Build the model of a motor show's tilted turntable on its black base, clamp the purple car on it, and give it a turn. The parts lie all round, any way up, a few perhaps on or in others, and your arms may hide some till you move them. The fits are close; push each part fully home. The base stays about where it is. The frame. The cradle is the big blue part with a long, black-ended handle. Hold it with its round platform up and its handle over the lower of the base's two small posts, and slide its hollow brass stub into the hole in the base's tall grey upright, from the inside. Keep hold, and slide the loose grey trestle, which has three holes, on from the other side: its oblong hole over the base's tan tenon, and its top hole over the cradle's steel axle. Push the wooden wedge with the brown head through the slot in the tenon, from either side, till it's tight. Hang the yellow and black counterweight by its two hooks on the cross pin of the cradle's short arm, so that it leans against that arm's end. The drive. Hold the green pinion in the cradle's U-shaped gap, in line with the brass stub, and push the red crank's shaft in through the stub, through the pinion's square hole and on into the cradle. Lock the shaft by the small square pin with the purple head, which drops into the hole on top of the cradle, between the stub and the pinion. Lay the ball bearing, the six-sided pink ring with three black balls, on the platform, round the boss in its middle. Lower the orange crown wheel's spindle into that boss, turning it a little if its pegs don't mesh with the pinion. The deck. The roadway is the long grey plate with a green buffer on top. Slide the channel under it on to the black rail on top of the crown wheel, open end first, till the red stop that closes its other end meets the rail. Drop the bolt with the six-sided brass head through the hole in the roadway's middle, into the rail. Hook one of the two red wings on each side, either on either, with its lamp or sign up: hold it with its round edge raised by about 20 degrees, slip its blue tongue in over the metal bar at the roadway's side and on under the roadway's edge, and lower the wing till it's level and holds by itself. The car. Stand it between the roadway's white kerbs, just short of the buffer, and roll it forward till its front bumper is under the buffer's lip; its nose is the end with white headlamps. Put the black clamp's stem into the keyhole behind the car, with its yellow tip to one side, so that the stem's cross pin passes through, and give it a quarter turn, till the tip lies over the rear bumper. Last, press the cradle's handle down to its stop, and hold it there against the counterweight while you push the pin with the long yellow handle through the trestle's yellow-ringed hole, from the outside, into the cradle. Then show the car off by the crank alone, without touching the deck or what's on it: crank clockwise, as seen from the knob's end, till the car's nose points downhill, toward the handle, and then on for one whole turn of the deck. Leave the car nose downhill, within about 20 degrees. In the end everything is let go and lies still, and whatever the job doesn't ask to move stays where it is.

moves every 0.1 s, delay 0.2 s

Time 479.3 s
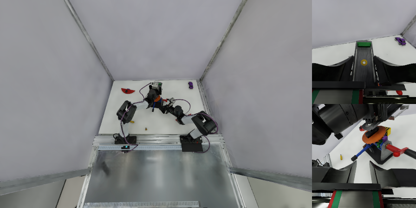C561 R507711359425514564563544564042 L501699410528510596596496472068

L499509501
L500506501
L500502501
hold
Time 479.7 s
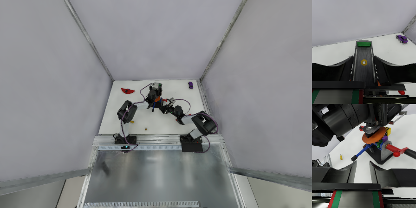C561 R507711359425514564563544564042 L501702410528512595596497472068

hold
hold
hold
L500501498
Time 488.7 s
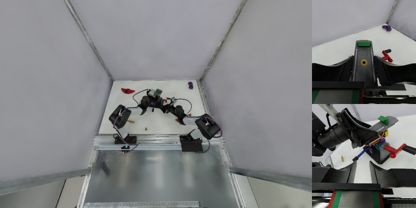C561 R511704359429513570566548558042 L497704391552512585585498448068

R541513494480518499500 L501500501500501500519
R540515495480517498500 L501496501
R542513497481517499500 L500493502
R542507498483517499500 L500491502
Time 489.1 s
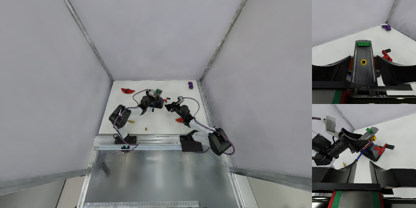C561 R522698358441517579572555542042 L497705391553512584585498447086

R533492512491511498500 L499485501
R521484525496504495500 L499481501
R513484531499499494500 L500480501
R501488531504493489500 L499474500
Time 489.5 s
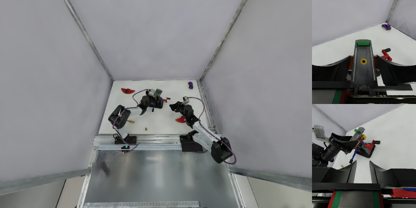C561 R534697360453526585577559524042 L497704391553514584585498447086

R492489527509488485500 L498470498
R486485528515485482500 L497462493499500499500
R485479531519485481500 L496455490497500498500
R485478533523485482500 L496459482490500496500
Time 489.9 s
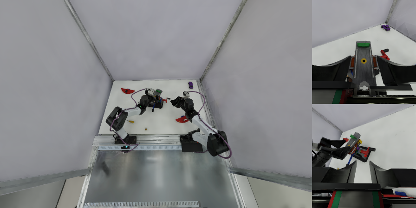C561 R536697369454531583582552526042 L495700389553514584585498447086

R484478533524485482500 L497467476484500495500
R483480533525486482500 L497482470478500495495
R482481533526486482500 L497495468474499496495
R482481533527486482500 L498504465471499497492
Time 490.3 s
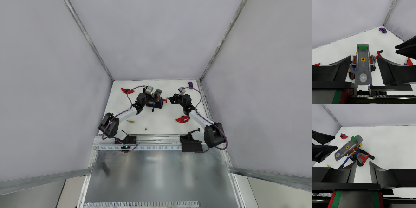C561 R532696378448528581584533543042 L492687383553518583585493448086

R481482532527486482500 L499508462471498497495
R480483529526487483500 L499508459471497498493
R480484527526488484500 L498507458472496498495
R485484519520491489500 L496507458472494500493
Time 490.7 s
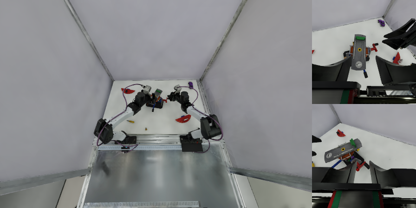C561 R528696387443524579582510556042 L490687373552536577585479452078

R490484512515494494500 L494508457473492501495
R493482507511496497500 L492511455473490503492
R494482505509497499500 L490513453474488505495
R494485504507497500500 L491509466481488505500
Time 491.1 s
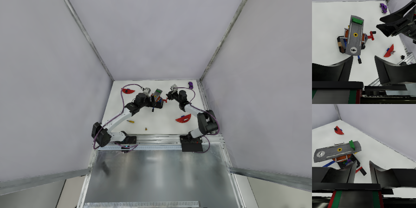C561 R525696391440520577578493562042 L488690360550555567587468461070

R494486504506497500500 L489509468483487506495
R495488503505498500500 L488510467485485507495
R496492502503499500500 L489507470487486507500
R498498501 L489508468489485508494
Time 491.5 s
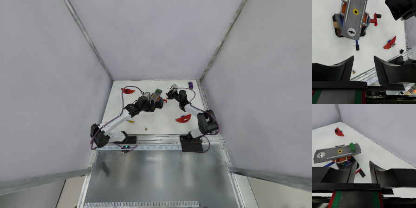C561 R524693392439516577577490563042 L486695347542570557591467474063

R500502500 L487509468490483510494
R501503500 L487510469492483510495
R501503500 L486512467493483511495
R501502500 L484514469496481512495
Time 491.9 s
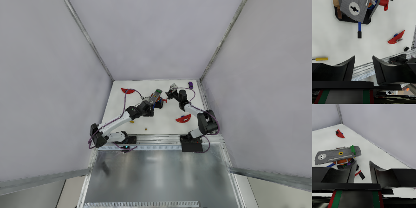C561 R523691392438514577576488564042 L484700335532580551595471486056

R501502500 L485511477498483511500
R501502500 L483516477500483512500
R501502500 L481521476501483514500
R501502500 L482521479502485514500
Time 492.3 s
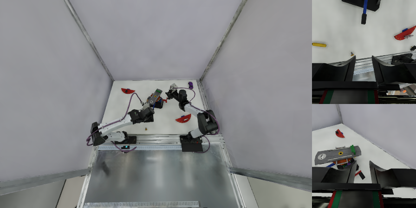C561 R523692392438515577576488564042 L482704324521585548597478497052

L480528477503485516500
R501502500 L477531478505484517500
L478527482506486515500
L478529482508487515500
